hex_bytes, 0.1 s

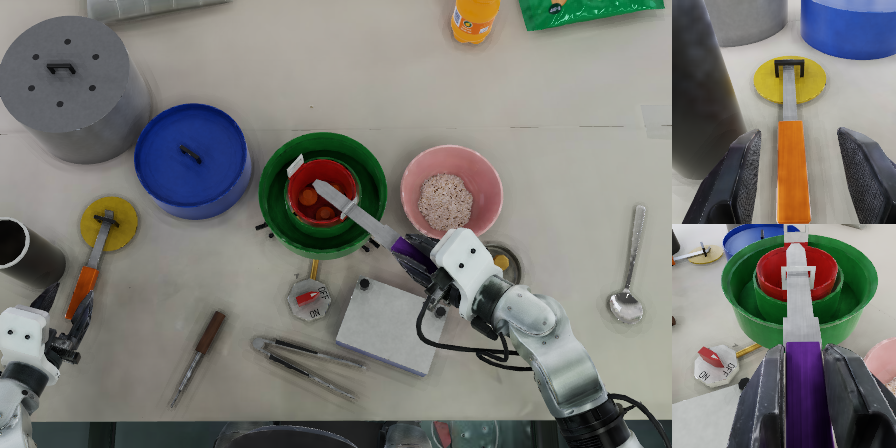R 82 790 209, -73 36 58, 63 0 78, 20. L -330 871 171, 23 36 90, 97 2 -26, 39. Camera 923, 0 96 29, 100 0 0

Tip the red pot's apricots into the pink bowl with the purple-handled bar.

80E802826800800800FFF800800800800800800819
